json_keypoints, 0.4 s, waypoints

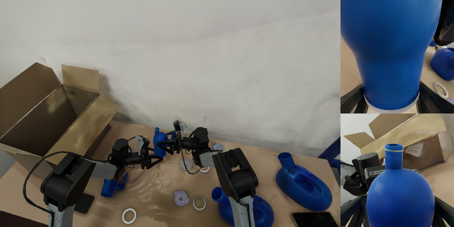R 442 -10 170, 10 99 3, 88 -7 -47, 78. L 405 6 100, 24 -95 -19, -85 -30 44, 56. Camera -42 -52 864, 69 0 -73, 0 -100 0
{"right": {"points": [430.0, -129.0, 166.3, 399.2, -6.2, 193.4, 485.0, -13.3, 147.3]}, "left": {"points": [376.9, 120.5, 122.7, 373.0, -5.2, 117.1, 437.6, 17.4, 83.5]}}

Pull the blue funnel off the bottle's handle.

{"right": {"points": [431.1, -129.8, 165.0, 420.1, -8.2, 182.5, 468.9, -12.9, 154.4]}, "left": {"points": [376.9, 120.5, 123.0, 390.3, 0.8, 108.3, 420.2, 11.3, 92.7]}}
